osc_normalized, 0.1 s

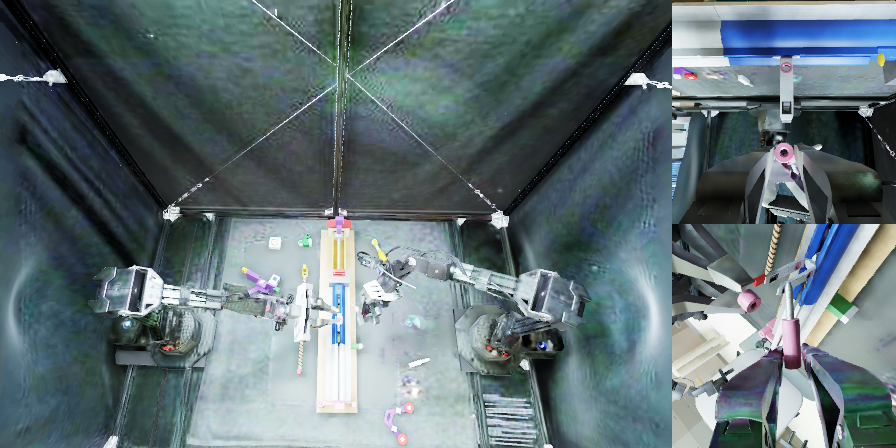R 37 -79 193, -43 55 -72, 27 -68 -68, 12. L 30 1 174, 1 -87 -49, 100 1 1, 16. Camera -208 17 1216, 45 -1 -89, 2 -100 2

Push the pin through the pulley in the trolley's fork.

[0.005, 0.003, -0.009, -0.006, 0.002, -0.007, 1.00, 0.000, 0.000, 0.000, 0.000, 0.000, 0.000, 1.00]
